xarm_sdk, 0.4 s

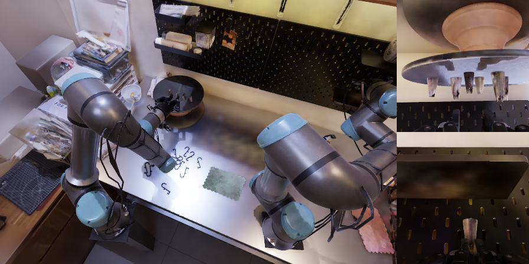R 520 -666 406, 83 -28 -49, 33 95 0, 10. L 584 145 193, 91 -31 -29, 32 95 1, 31. Camera -192 -24 1038, 56 3 -83, 6 -100 0
right.set_servo_cartesian([520.2, -665.6, 405.7, 179.8, 60.8, 160.8])
right.set_gripper_position(100)
left.set_servo_cartesian([583.6, 145.2, 192.6, 178.5, 73.1, 159.6])
left.set_gripper_position(300)

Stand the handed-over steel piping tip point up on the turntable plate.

right.set_servo_cartesian([518.5, -665.3, 408.3, 180.2, 61.1, 161.1])
right.set_gripper_position(0)
left.set_servo_cartesian([582.7, 143.5, 195.3, 178.7, 73.2, 159.5])
left.set_gripper_position(294)
